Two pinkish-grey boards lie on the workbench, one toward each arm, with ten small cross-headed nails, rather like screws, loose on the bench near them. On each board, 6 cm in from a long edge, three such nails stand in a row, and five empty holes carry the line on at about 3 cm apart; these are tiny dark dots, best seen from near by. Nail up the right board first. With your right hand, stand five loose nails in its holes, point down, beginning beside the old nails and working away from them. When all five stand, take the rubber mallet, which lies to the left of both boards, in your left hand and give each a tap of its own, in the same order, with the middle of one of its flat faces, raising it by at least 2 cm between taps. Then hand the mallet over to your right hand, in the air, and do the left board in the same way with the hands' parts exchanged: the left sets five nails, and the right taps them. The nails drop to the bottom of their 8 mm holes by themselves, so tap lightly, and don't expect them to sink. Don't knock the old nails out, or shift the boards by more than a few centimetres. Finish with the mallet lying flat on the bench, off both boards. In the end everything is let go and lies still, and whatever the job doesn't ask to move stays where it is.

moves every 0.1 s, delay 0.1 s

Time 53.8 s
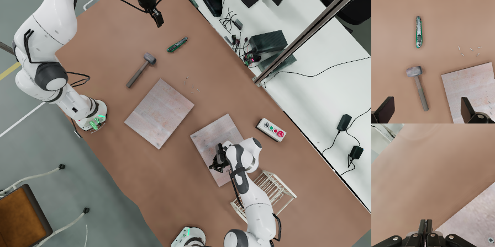C584 R538828214437564457488547588005e561713150 L461719393505600498560495420088e366679325

R532498491519483521494
R530499491518484519494
R527500492517486517494
R520504495513489513494
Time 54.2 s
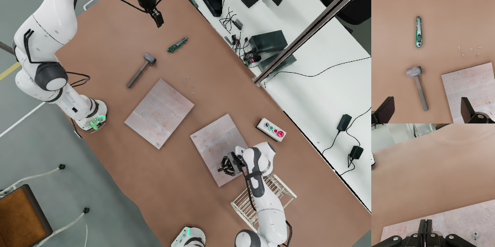C584 R552829210428556459456510589005e571722146 L461719393505600498560495420088e366679325

R514506496510492510494
R507508499505496505494
R503508500
R501503500
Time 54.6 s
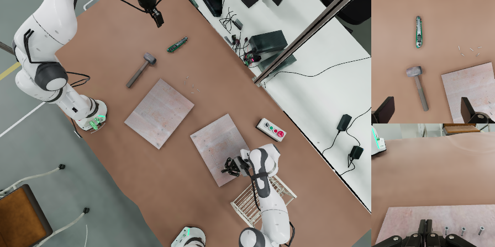C584 R555832209427554459452501588005e574727145 L461719393505600498560495420088e366679325

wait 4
R501500500
R501503500
R501505500
R500507501
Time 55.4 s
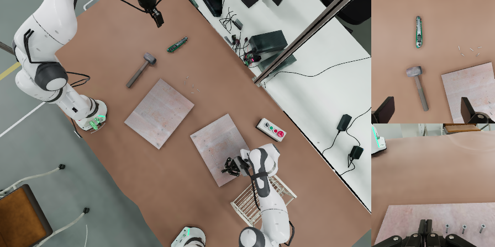C584 R555833209427554458452502587005e574728145 L461719393505600498560495420088e366679325

R500507501
R500507501
R500506500
R499505500
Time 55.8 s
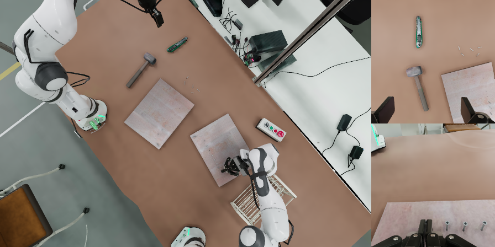C584 R555836209427554458452502587005e574729146 L461719393505600498560495420088e366679325

R499503500
Re504503496
Re504503496
hold
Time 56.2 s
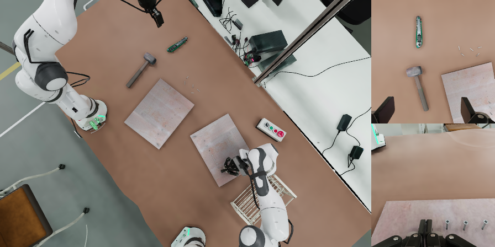C584 R555836209427554458451502587005e575730145 L461719393505600498560495420088e366679325

hold
hold
hold
hold
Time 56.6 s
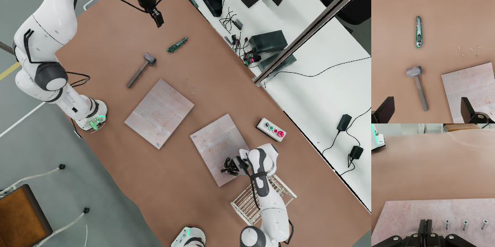C584 R555836209427554458451502587005e575730145 L461719393505600498560495420088e366679325

hold
R500500499501500500514 L498505500500500500460
R500500500501500500510 L497511500501499501460
R500500499500500500509 L492525499502498502460
L489535499503497502468
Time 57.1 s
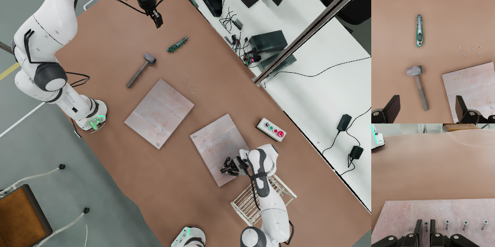C584 R555836209427554459452501588016e575730144 L459724393503600498561497421067e364678323

R500493500 L485549497503496502477
R501487500 L483556498504495503487
R500475501499503498500 L481560498504495503500
R498469500498506497500 L482559499505495503500
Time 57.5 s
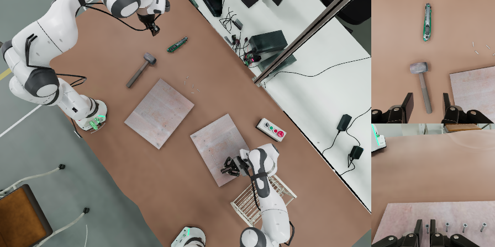C584 R555832209427555459453503588014e574725143 L453746392498600503566503425044e358676318

R495467500495516493500 L482559498505495503500
R493469502492524489500 L482559498505495503500
R491472501490529489500 L482559498505495503500
R490473501489531490500 L481559499505495503500
